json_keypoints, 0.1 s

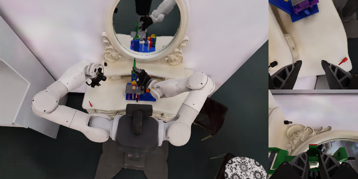R 484 40 278, 68 73 -1, 1 0 100, 14. L 388 290 231, 19 -10 -98, -94 28 -22, 43. Camera -199 12 1242, 47 2 -88, 6 -100 1
{"right": {"points": [401.9, -47.4, 278.5, 483.5, 40.4, 260.8, 483.9, 40.3, 294.7]}, "left": {"points": [364.3, 302.5, 347.9, 358.3, 298.9, 224.1, 417.0, 281.4, 237.7]}}

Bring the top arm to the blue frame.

{"right": {"points": [402.3, -48.7, 274.4, 483.6, 39.5, 263.7, 483.8, 39.4, 283.7]}, "left": {"points": [364.2, 302.6, 347.9, 358.3, 299.0, 224.1, 417.1, 281.4, 237.7]}}
